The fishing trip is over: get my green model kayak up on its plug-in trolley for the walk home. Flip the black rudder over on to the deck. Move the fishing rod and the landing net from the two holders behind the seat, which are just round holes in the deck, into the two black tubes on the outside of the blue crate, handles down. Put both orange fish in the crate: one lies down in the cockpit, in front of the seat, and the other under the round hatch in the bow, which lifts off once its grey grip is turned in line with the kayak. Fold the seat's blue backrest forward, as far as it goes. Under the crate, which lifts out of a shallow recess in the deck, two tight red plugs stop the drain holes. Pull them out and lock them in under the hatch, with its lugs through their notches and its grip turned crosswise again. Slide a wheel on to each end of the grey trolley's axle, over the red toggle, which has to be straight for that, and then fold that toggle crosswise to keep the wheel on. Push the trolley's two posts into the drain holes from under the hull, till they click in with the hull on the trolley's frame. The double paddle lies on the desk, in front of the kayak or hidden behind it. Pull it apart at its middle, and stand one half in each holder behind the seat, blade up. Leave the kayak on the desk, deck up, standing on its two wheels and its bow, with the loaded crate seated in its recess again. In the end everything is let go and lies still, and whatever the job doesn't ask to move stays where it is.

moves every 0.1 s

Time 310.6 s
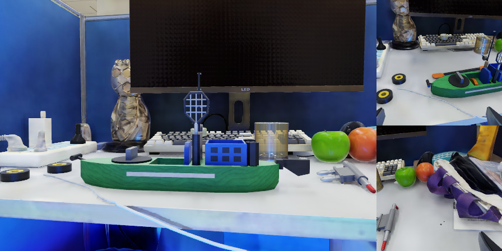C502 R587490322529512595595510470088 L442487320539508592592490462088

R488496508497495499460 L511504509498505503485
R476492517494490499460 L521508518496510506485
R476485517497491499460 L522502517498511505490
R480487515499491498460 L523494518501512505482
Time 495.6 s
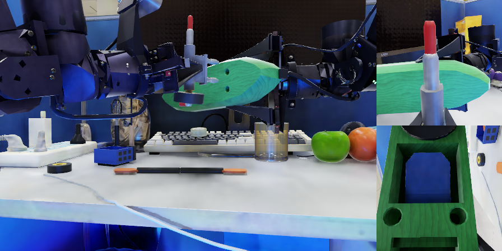C502 R517486377402502519500599489076 L504483358579485559560501420015

R500485499508499500490 L497499502
R500485499508499500490 L498500502
R501485499508499501490 L498500502
R501484499509499501490 L498500502
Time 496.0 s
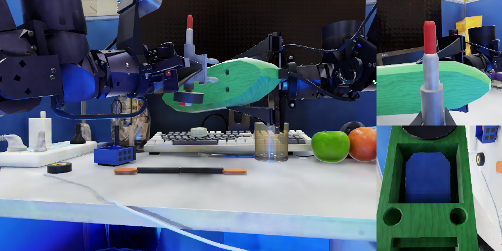C502 R517486377402502519500599488076 L504483358579485559560501420015

R500484499510499500490 L498500502
R500486499508499500490 L498500502
R500486499508499500490 L498500502
R501485499509499501490 L498500501
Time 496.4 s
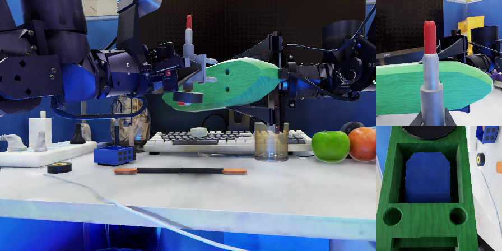C502 R517486377402502519500599488076 L503482358578484561562501421015

R501485499509499501490
R500485499509499500490
R500487499508499500490
R501487499507499500490
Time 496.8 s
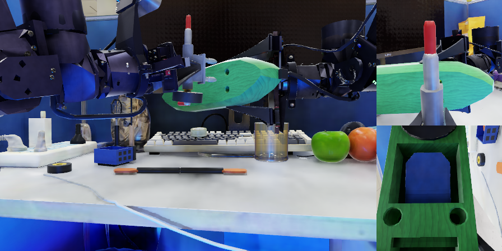C502 R517486377402502519500599489076 L503482358578484561562501421015

R501485499508499500490
R500485499508499500490
R500485499509499500490
R501484499509499501490
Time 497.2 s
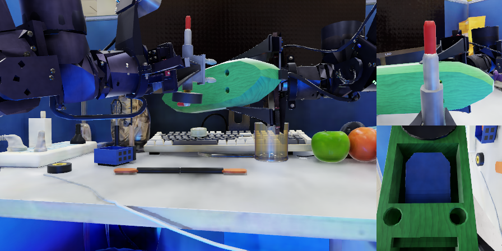C502 R517487377402502519500599488076 L503483358578485561562501422015

R501484499509499501490
R500484499509499501490
R500486499508499500490
R501486499508499500490
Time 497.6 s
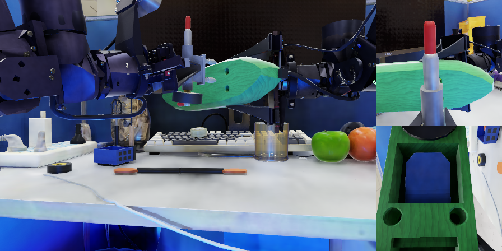C502 R517486377402502519500599489076 L503483358578485561562501422015

R501486499508499500490
R500485499509499500490
R500485499509499500490
R501485499509499500490
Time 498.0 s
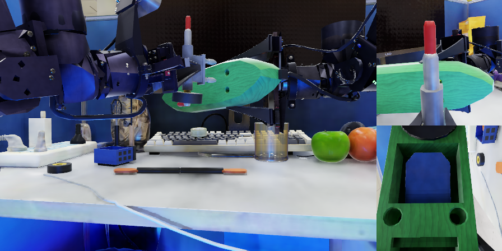C502 R517486377402502519500599488076 L503483358578485561562501422015

R501485499509499501490
R500484499509499501490
R500485499509499501490
R501486499508499500490
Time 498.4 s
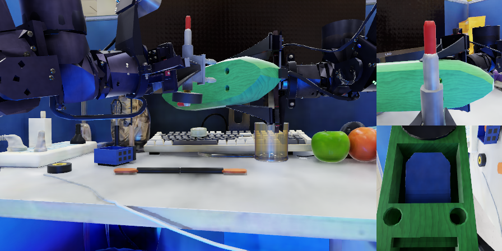C502 R517486377402502519500599489076 L503483358578485561562501422015

R501486499508499500490
R500487499507499500490
R501486499508499500490
R501485499509499500490
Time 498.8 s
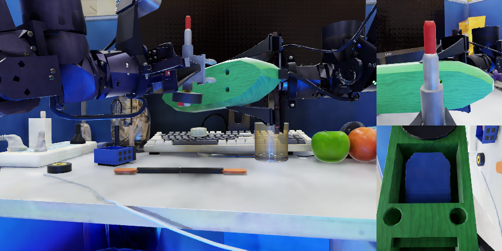C502 R517486377402502519500599488076 L503483358578485561562501422015

R500485499509499500490
R500485499509499500490
R501484499509499501490
R500484499509499501490
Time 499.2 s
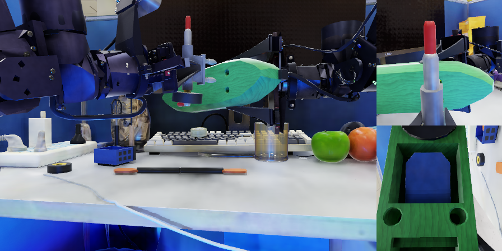C502 R517486377402502519500599489076 L503483358578485561562501422015

R500484499509499501490
R501486499508499500490
R501486499508499500490
R501486499508499500490
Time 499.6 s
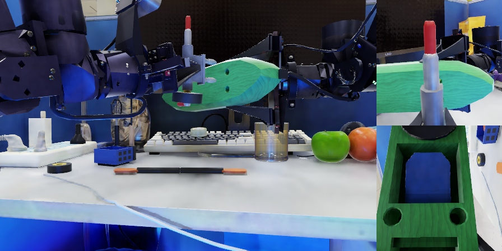C502 R517486377402502519500599489076 L503483358578485561562501422015

R500485499508499500490
R500485499508499500490
R501485499509499500490
R501484499509499501490
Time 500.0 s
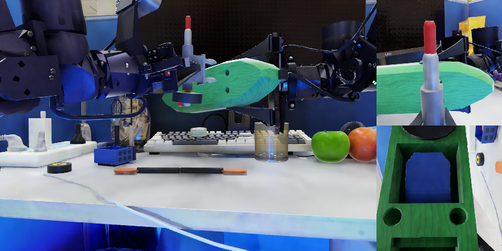C502 R517487377402502519500599488076 L503483358578485561562501422015

R500484499509499501490
R500484499509499500490
R501486499508499500490
R501486499508499500490
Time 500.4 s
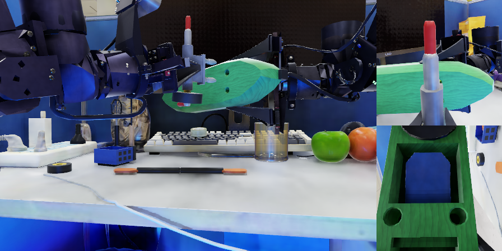C502 R517487377402502519500599488076 L503483358578485561562501422015

R501484499509499501490
R501484499509499501490
R500484499509499500490
R500486499508499500490
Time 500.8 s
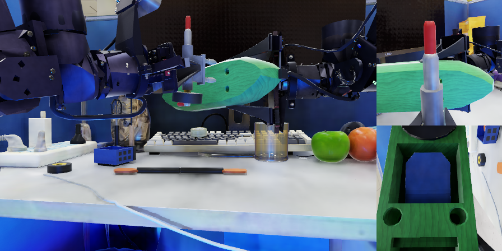C502 R517486377402502519500599489076 L503483358578485561562501422015

R501486499508499500490
R501484499509499500490
R500484499509499500490
R500484499509499501490 L503502503497501500490
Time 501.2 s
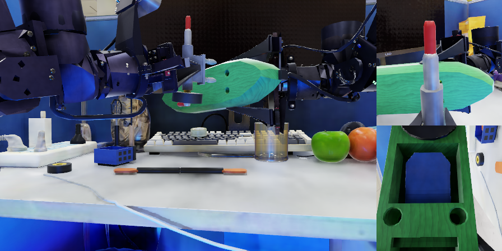C502 R517487377402502519500599488076 L503483358578485561562500421015

R501484499509499501490 L506504506495502499490
R501484499509499501490 L508506508494503499490
R501486499508499500490 L509509508493504499490
R500486499508499500490 L506509505495503500490
